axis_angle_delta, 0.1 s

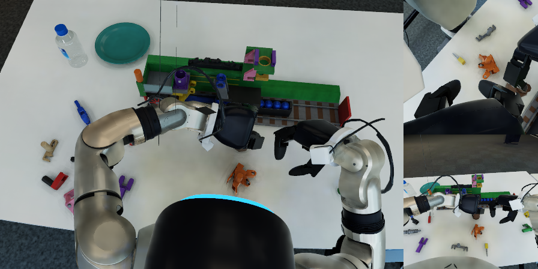R 232 -135 133, -35 37 -86, 74 68 0, 29, tips -16 60 133, -16 97 130, -51 38 63. L 318 -44 98, 54 -28 -80, -46 -89 0, 35, tips 5 58 127, 6 100 134, 43 37 57. Camera -4 10 699, 44 6 -90, 14 -99 0

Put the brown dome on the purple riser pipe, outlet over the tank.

right position: 0.0 0.0 0.0; rotation: 0.31 0.75 0.59 0.1; gripper: 3.6; thumb: 0.0 0.0 0.0; index: 0.0 -0.1 0.0
left position: -0.4 0.2 -1.5; rotation: 0.29 -0.83 -0.48 0.7; gripper: 4.1; thumb: 0.0 0.0 0.0; index: 0.0 0.0 0.0
